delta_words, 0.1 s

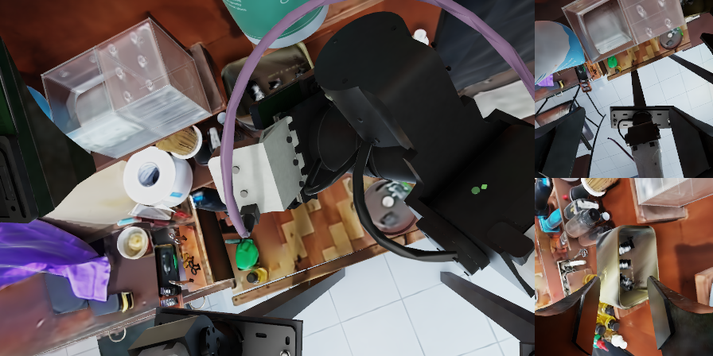R -98 414 131, -84 49 25, -11 -60 79, 48. L -255 243 60, 2 88 47, 100 0 -5, 87. Camera 1070, -27 95 15, 96 27 0

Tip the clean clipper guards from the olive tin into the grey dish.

R left 5 down 20 away 13 tipaway 0 close 1
